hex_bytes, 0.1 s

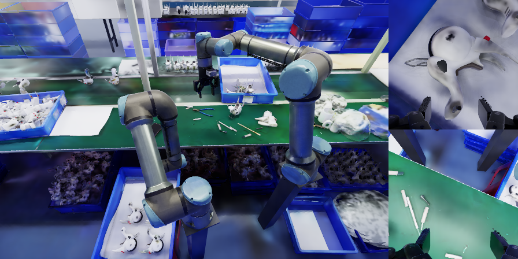R 68 648 924, 7 98 -19, -90 -2 -43, 76. L -253 1180 678, 3 100 -5, -81 -1 -58, 61. Camera 927, 0 71 71, 100 0 0

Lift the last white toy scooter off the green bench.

8008008008008008002167FE8018088008008004BE
